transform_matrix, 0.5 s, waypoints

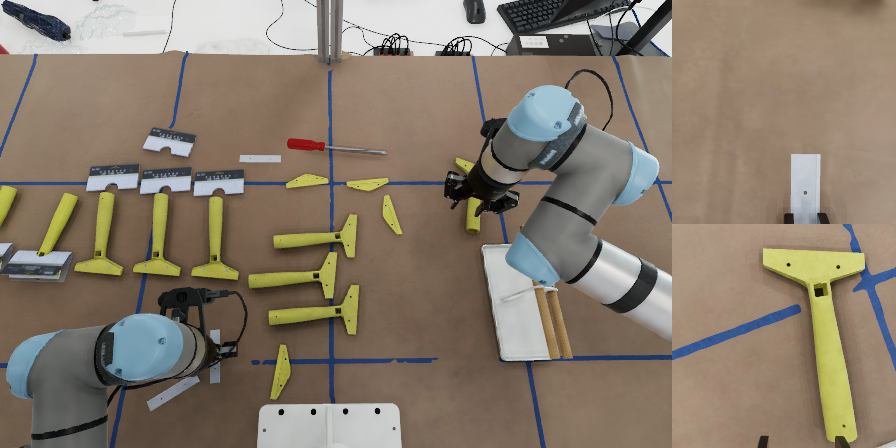R 497 -287 80, 0 0 -100, -37 -93 0, 49. L 216 232 13, 0 0 -100, 10 -99 0, 18. Camera 188 6 779, 36 -2 -93, -2 -100 2
right matrix: 0.930 -0.368 -0.003 0.497 -0.368 -0.930 0.002 -0.287 -0.003 0.000 -1.000 0.080; gripper: 0.049
left matrix: 0.995 0.101 0.002 0.216 0.101 -0.995 -0.003 0.232 0.002 0.003 -1.000 0.013; gripper: 0.018

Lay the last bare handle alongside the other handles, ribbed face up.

right matrix: 0.975 -0.221 -0.003 0.528 -0.221 -0.975 0.002 -0.337 -0.004 -0.001 -1.000 0.079; gripper: 0.048
left gripper: 0.000
